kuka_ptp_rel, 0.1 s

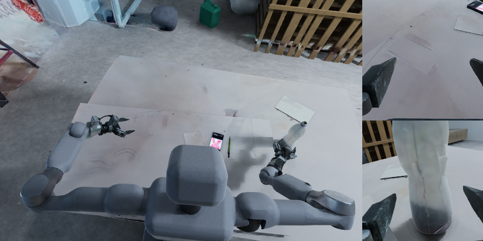R joints -5 5 -74 106 81 40 59, 487 -594 94, 81 -56 -18, -57 -82 0, 85. L joints -32 2 77 -90 -67 -2 54, 469 368 178, 50 -72 -47, -82 -57 0, 87. Camera -164 33 1245, 55 3 -84, 9 -100 2

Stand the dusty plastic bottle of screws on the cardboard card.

R: PTP_REL {A1 0.22, A2 0.66, A3 0.20, A4 -1.59, A5 1.17, A6 -0.22, A7 -1.49}
R: GRIP(84.8)
L: GRIP(88.2)
